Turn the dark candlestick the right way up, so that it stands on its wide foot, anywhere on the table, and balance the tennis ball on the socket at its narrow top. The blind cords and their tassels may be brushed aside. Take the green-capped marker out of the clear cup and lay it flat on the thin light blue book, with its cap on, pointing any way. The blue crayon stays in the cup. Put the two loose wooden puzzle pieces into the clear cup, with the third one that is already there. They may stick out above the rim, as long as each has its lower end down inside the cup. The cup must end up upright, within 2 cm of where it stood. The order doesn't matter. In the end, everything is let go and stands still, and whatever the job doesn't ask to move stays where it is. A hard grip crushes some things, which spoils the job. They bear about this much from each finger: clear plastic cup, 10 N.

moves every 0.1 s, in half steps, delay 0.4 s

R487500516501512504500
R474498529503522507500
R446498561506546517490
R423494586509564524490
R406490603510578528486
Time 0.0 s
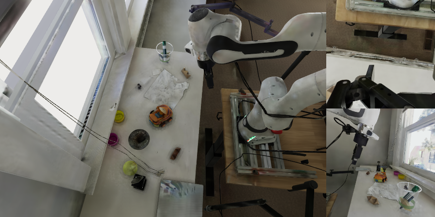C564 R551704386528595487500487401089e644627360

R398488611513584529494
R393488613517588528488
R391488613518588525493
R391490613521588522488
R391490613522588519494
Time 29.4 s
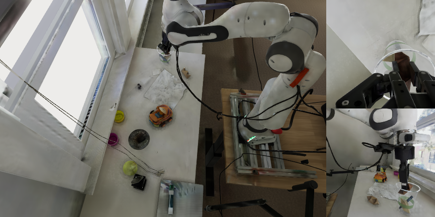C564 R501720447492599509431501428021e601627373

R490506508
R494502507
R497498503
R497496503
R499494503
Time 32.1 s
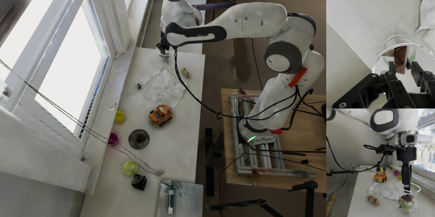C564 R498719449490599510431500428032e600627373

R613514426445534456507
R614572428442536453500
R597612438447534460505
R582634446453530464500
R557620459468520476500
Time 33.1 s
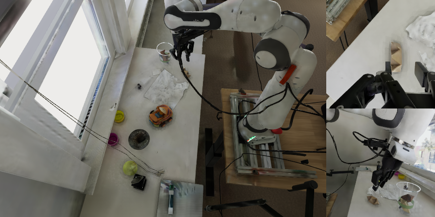C564 R527727430523589461414501449042e594630378

hold
R502510495501502504500
R504520492501500502500
R508534486
R509544484501496502500
R507546485
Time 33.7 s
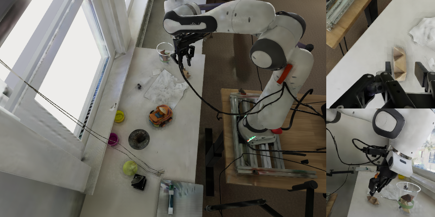C564 R527730428524588459413501450042e592631379

R504542483
R503534486
R502526489
R501518491
R500512494
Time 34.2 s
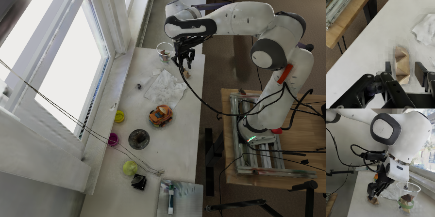C564 R528737427524588459413501451042e593631379

R498508494
R498506494
R498504494
R498504494
R499502496
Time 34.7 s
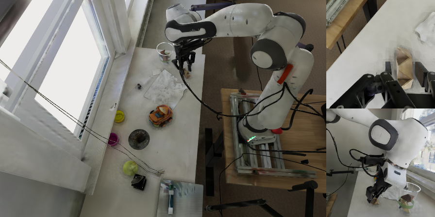C564 R529739426524588460413501451042e592631379

hold
hold
hold
hold
R500500500500500500460
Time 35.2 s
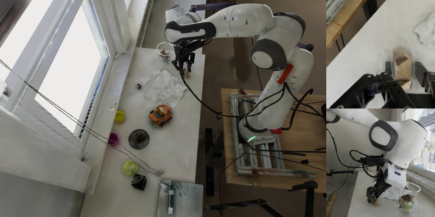C564 R529740426524588460414500449042e592631379

R500500500500500500460
R502500499500500500461
R500500500500500500471
R502500499500500500479
R502500499500500500479
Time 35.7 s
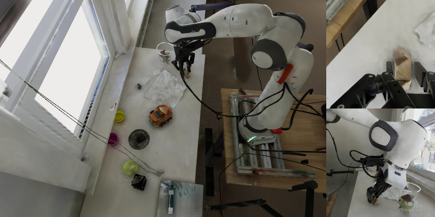C564 R529740426524588460414500449029e592631379

R502500499500500500479
R502500499
R502500499
R500500500
R501500502
R501478502
R499458503
R495410508504498500490
R490366512508494504490
R476334526521484509490
R465320539531476514490
R452342548543466524490
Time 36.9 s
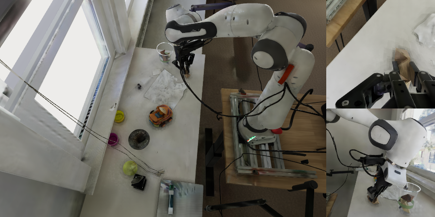C564 R528737426523589460414499449021e595630377

R441372554550460531490
R434414563555454539490
R429446567555452544490
R430474564552450549490
R434488563549450552490
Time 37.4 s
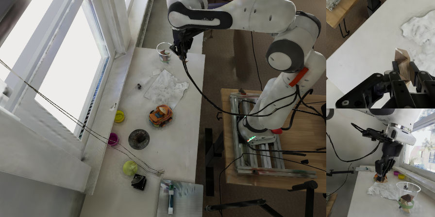C564 R520709432512597480423497437021e604626372

R436494558544452554490
R441494554542452555490
R465516537527466539490
R485538518515478522490
R497536503505488509490
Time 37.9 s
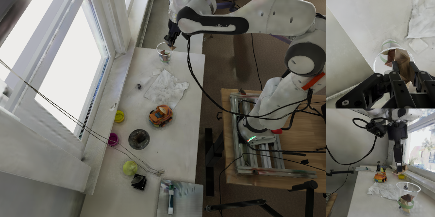C564 R503700444478597512446498416021e614624368

R496522500501494502490
R495506498
R494498500
R494498502
R495498504
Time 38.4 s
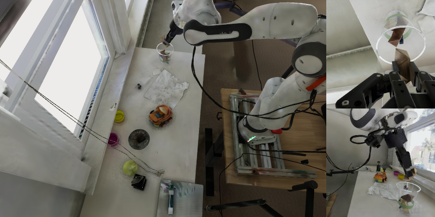C564 R499705449461590519458500409021e618624367

R495498504
R495498504
R495498504
R495498504
R497498503
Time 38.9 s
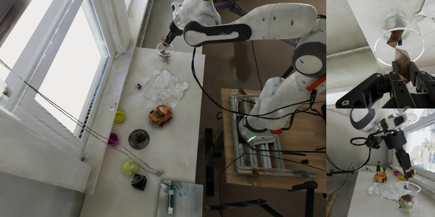C564 R499705449460590518459500409021e618624367

R497500503
R499502503
R499504503
R499504503
R499504503
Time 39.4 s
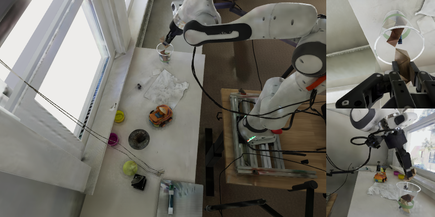C564 R499704449460590518459500409021e618624367

hold
hold
hold
hold
hold
hold
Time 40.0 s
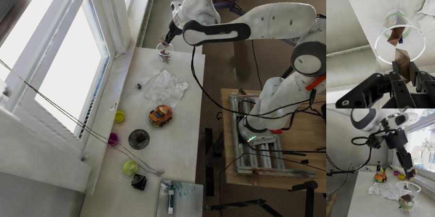C564 R498705449460590518459500409021e617624368

hold
R502514499
R503530497
R503550497
R503566497
R502566499
R500560500
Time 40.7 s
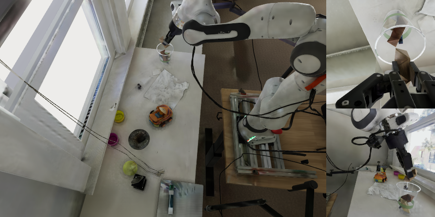C564 R498705449461590518459500409021e616624368

R499546498504500505490
R499534498504500505490
R501520497504500505490
R501510497504500505490
R501504497504500505490
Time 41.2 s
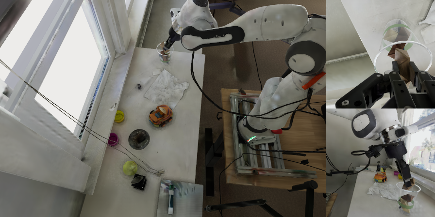C564 R499716449462591517459500409021e614624369

R499504498504500505490
R501504497
R501504497
R502504495
R502502495
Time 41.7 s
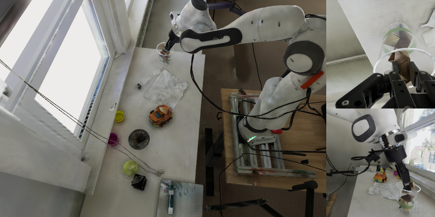C564 R499718449462591517459500409021e613625369

R503498497
R503494497
R503494497
R503494497
R501496497
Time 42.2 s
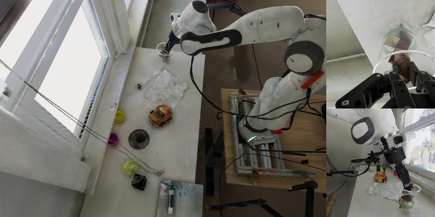C564 R498719449460590518459501409021e613625369

hold
hold
hold
hold
R500502500499500498514
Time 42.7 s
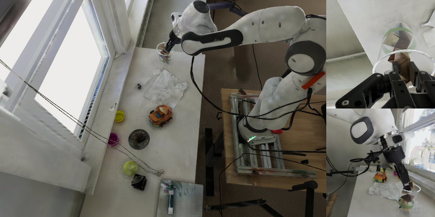C564 R499718449460590519459500409021e614625369

R500502500499500498510
R501502502499500498510
hold
hold
hold
hold
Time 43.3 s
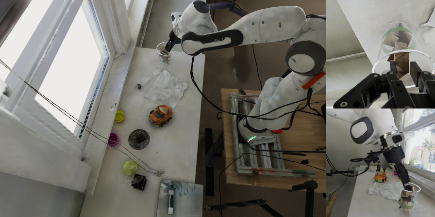C564 R499718449460590518459500409032e614624369

hold
hold
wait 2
R499480503
R499458503
R497424480497488491500
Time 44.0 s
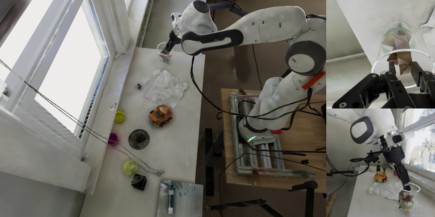C564 R499718448460590518459500409031e614624369

R497398458495476481500
R493408424493456469500
R489430402491442459500
R484462384497430456500
R480486377501424457500
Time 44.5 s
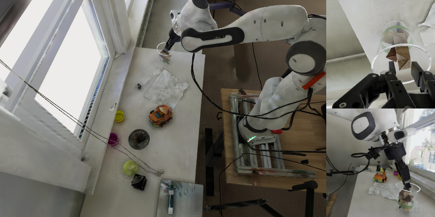C564 R499712446464592514463499407031e614624369

R475500375506420464500
R472506374509416467500
R472504374512414474505
R473502371513412478505
R475498371513412482505
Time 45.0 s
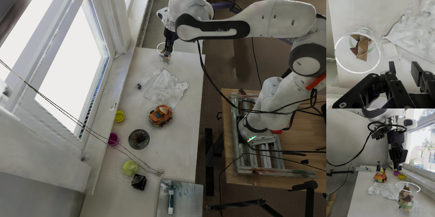C564 R499703423486599498505498400031e613624367

R476498368514412486500
R476498368514410491500
R476498366514410493500
R478498365514410493500
R479496363517410494500
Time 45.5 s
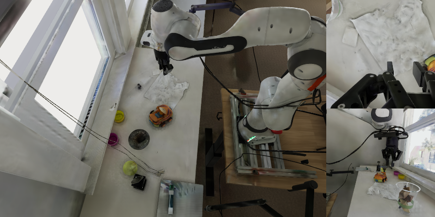C564 R496704397502600500558498418037e609625365

R479498363518410496500
R477498363518410497500
R475502364522410501505
R474508367526412501505
R472514367530414506505
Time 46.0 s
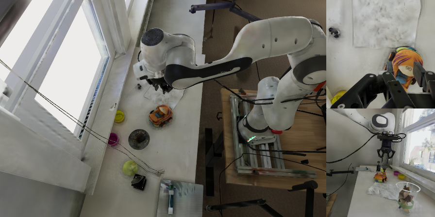C564 R493704370505599509593499463037e608625361

R467520367533414509500
R465528372538418516500
R467534378541422519500
R472542391546430526500
R476546400547436529500
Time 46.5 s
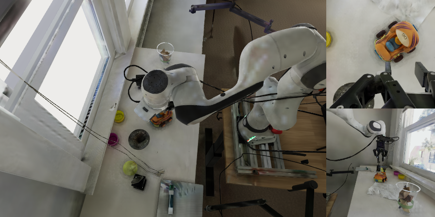C564 R491704344497597526599498517043e608625356

R478550412548446538500
R483554419546452543500
R480564424543456546500
R479572427539458547500
R468592448528464541500
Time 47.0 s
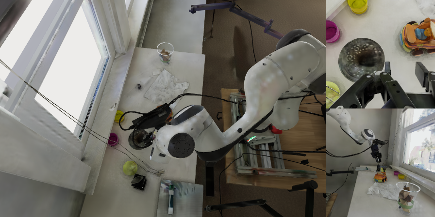C564 R486709326470582548582497557043e606625352

R456608467519470534500
R455604487508480521500
R458592496498486511500
R473566495493492503500
R484542491490494502500
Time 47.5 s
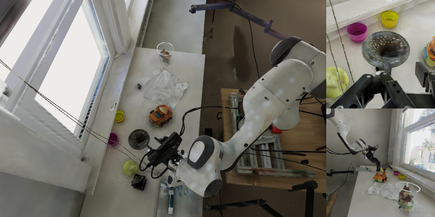C564 R481719318439553558567496574043e602627347

R491522482490494502500
R495512476489494504500
R497512474488494502500
R497514475490494502500
R499512481492494501500
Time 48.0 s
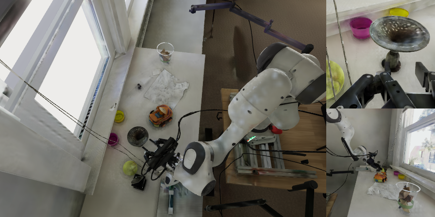C564 R476730321435549559565495576043e594629345

R500510489494496502500
R500508496
R504506500
R505504502
R504502500
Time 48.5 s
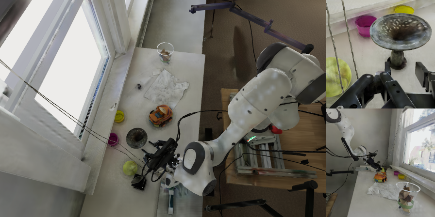C564 R475730317433550555563500578043e594629345

hold
hold
hold
hold
hold
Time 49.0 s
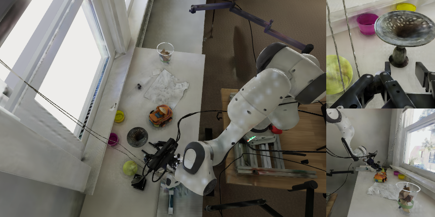C564 R476731317433551554563500578043e593630345

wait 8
R490504512
R479512523
R465524537
R452536543
R451544540
R452544531
R458538518
R462530508
R470522499
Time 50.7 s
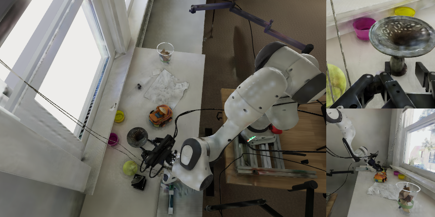C564 R471733324432549555563500578043e592630346

R477516496
R480512492
R483510494
R483510494
R483510494
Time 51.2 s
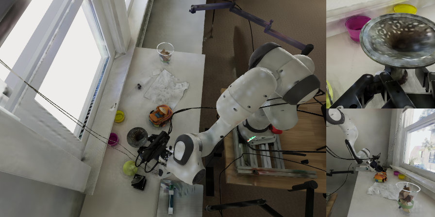C564 R468737327432549555563500578043e588632347

R485510495
R490508495
R494504496
R499500496
R503498497
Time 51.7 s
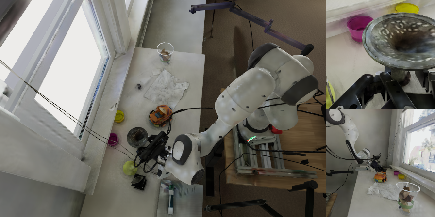C564 R466738327432550554563500578043e587632346

R504496499
R504496500
R503496503
R503496503
R503496503
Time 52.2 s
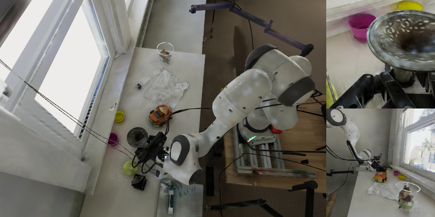C564 R465739326433551554563501578043e585633346

R503496503
R503496503
R503496503
R503496503
R503496503
R503496503
R503498503
R505498502
R505500502
R505500502
R504502500
R503500501
hold
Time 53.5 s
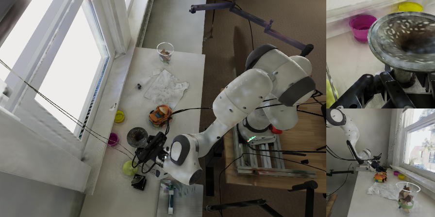C564 R465738326432550554563501578043e586633346

hold
hold
R500500500502500499460
R500500500502500499460
R500500500502500499460
R500500500502500499470
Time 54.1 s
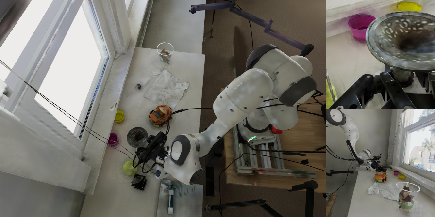C564 R465738327432550554563500578043e586633346

R500500500502500499474
R500500500502500499475
R500500500500500500475
hold
hold
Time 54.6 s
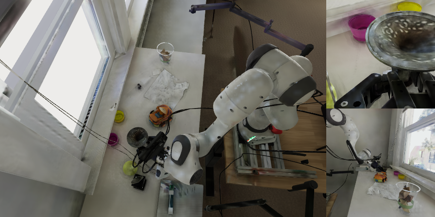C564 R466738327433550554563500578026e586632346

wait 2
R502490499496504495490
R506480498494508489490
R509472497480514475490
R509466495467518463490
R505466492450516452490
R499468492439514446490
R495476491435514445490
R492482490433512446490
R490490485429512447490
R489496483429512447490
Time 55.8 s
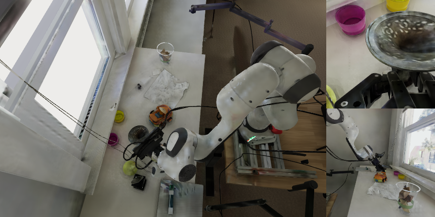C564 R471736327455575549572497570026e589631349

R489500483432512451490
R484506480436510454490
R480512480446508463490
R476516481455508470490
R475518484466506478490
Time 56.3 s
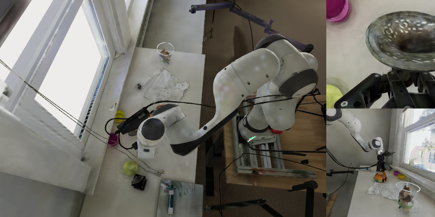C564 R474733327490599514578499563026e588631353

R477518483473504485490
R477516485481502490490
R479514489485502493490
R478508491488502496490
R480506492490502497490
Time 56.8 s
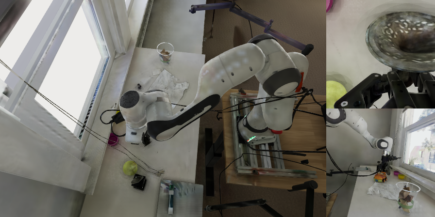C564 R475737325510599489581499559026e581634356

R481504494493502498490
R481504494493502498490
R481504494493502498490
R481504494493502498490
R482504496493502498490
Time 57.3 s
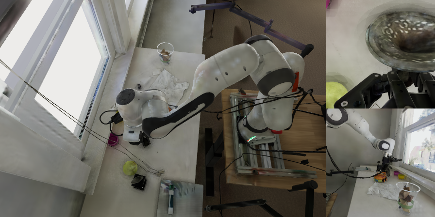C564 R475738325512598485581499559026e579635357

R485504499
R491504499
R496504500
R497504499
hold
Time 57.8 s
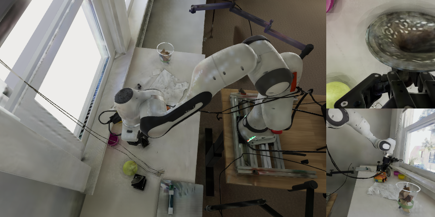C564 R473738324513598482581500558026e577636358

hold
R500504500500500500516
R500504500500500500516
R502504499500500500516
R500502500500500500509
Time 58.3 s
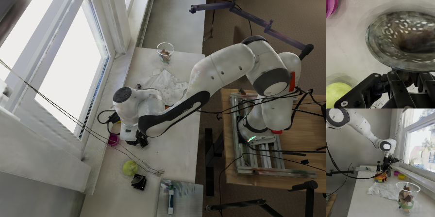C564 R472738324513598482581500558026e576637358

R498496501
R498492501
R498492501
R501494502
R503496501
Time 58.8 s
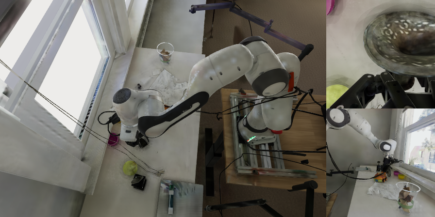C564 R473740324514597482581500559042e576637358

R503496501
R503496501
R503496503508500505500
R501496504514500510500
R502498506527500520500
R503500509540502528500
R507502508554502537500
R512500508566504546500
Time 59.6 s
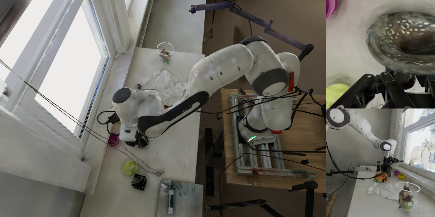C564 R472739324513598482581501559042e576637358

R512498510573504552500
R513496512574504556500
R509494514567502554500
R506494515559502550500
R501494515548502544500
